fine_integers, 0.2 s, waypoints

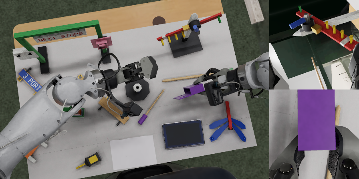R 379 -209 112, 4 79 -61, 96 13 24, 26. L 441 -54 231, 16 -94 -28, 10 30 -95, 79. Camera 225 27 1186, 17 -3 -99, -17 -98 0
37885,-20943,11153,-14953,-19291,-9839,2597,44148,-5402,23096,-203,23718,-17477,7892

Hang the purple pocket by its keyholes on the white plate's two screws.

38407,-17989,13153,-13653,-20046,-10051,396,43511,-3259,24096,-30,23786,-17421,7772
